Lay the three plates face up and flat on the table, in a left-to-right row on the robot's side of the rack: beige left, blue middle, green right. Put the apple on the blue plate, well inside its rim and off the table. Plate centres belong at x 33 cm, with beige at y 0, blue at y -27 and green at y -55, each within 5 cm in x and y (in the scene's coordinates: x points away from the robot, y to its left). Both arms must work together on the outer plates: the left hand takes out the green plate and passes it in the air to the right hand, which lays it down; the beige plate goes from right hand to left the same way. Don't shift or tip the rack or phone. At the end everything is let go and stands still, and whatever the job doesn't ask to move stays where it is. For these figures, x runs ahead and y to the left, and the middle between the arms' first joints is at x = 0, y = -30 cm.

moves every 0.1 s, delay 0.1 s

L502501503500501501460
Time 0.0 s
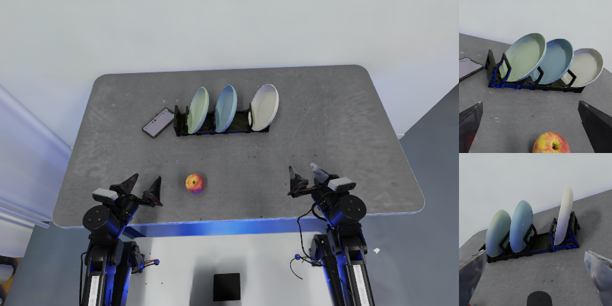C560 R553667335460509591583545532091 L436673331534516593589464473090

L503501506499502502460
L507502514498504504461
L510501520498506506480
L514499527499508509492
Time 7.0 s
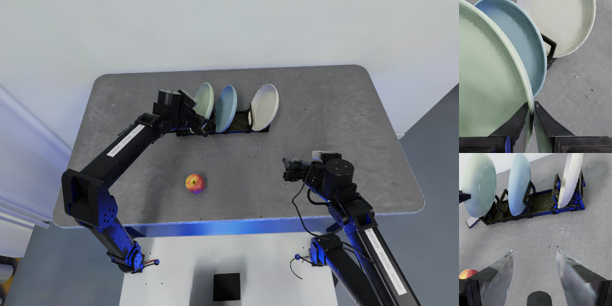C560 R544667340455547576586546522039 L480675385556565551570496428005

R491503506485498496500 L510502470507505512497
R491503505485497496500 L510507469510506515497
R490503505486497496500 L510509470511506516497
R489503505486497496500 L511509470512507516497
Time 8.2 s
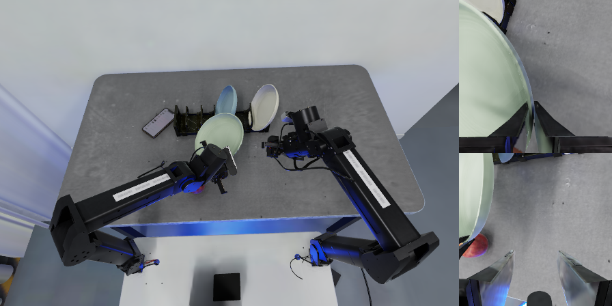C560 R532666347461584536592539510039 L494684348529573561535552422005

R492506501489498497500 L506507478510504513497
R493506500492498498500 L504505483508503510497
R496504500495499499500 L501501492505501506497
R496505500496500499500 L501501494505500505497
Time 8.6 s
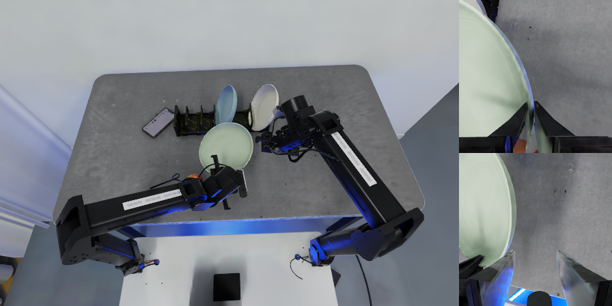C560 R529667348463589525593536507039 L498688339522572566521562425005

R496506501 L501501494505500505497
R496507501 L503500492505501505497
R497506502498500499500 L502499494504501504497
R497506502 L501499495504500503497
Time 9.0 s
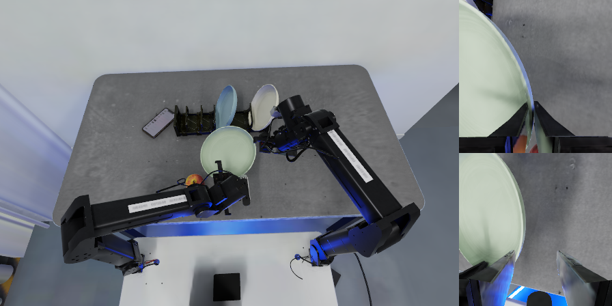C560 R528669348463590523593536507039 L499689335518571568514566427005

R498504502 L501497498504500502497
R498505502 L501497498504500502497
R498507502 L502498497504500502497
R498507502 L502498497503500502497
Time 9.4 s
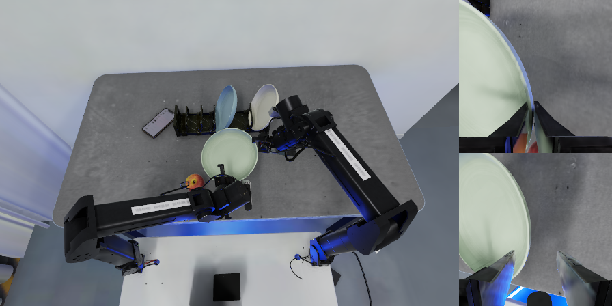C560 R527670348463590522593536507039 L500690333517570569511569428005

R498504501 L501497500
R498503501 L499496502
R499503501 L499496502502498499497
R499502501 L500496502
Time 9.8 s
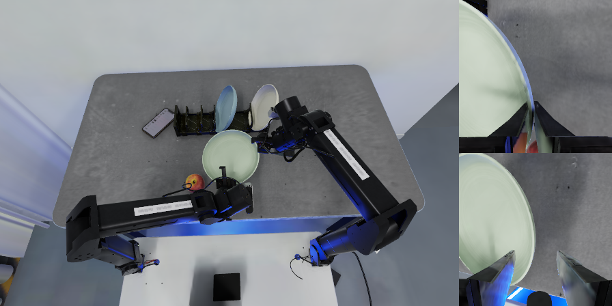C560 R527671348463590522593536507039 L500690332516570570509569428005

R500502501 L500497502
L500498501
hold
hold
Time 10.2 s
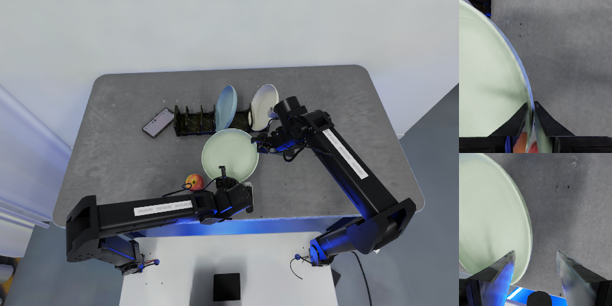C560 R527671348464591522593536507039 L500689333515569571510570429005

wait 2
R499502501
R497505501
R494511503
R491516504
R490518506501499499500
R489518507
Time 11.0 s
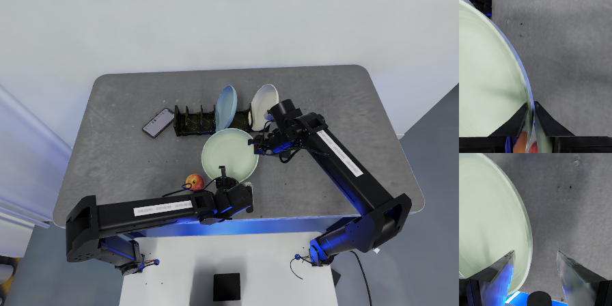C560 R525676349464591521593535507039 L500689333515569571510570429005

R492513506
R495508504
R498503502501501500467
R499502500501500500467
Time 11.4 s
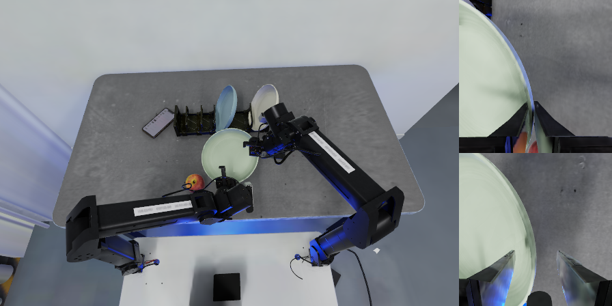C560 R522680351464591522593535507032 L500689333515569571510570430005

R500501499501500500481
R501501500
hold
hold
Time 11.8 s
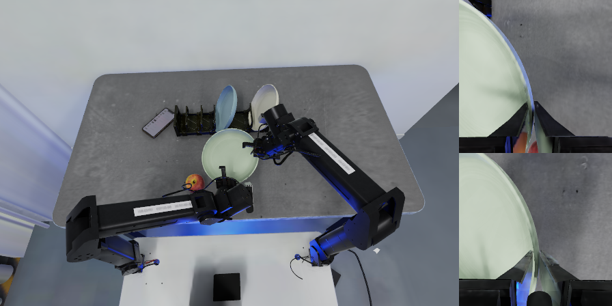C560 R521680351464590523593535508006 L500689333515569571510570429005

hold
R501501501500500499490
hold
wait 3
L500499500501500500527
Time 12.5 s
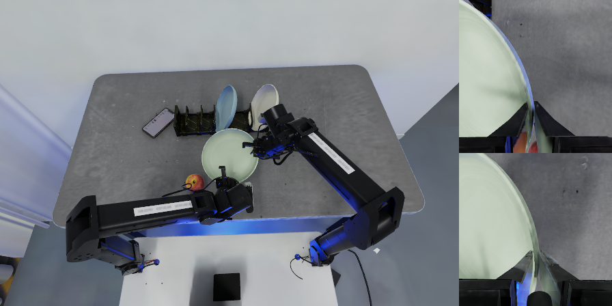C560 R521680351464590523593535508006 L500689333515569571510570429005

L500499500501500500527
L501501499500501500519
R495497498499499503496 L501504498
R495497498499499503496 L501504498
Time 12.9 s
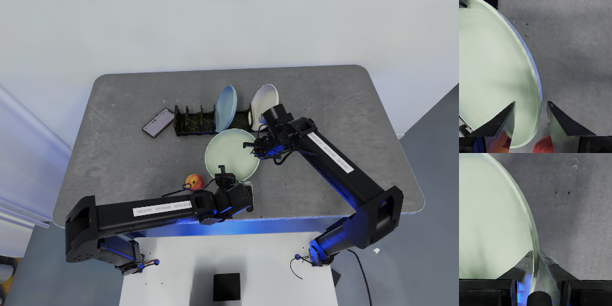C560 R523681352467592523594532507006 L500688334515567573512572431030

R497498499 L500504498
R498499499 L500503498
L499499497
L499496495
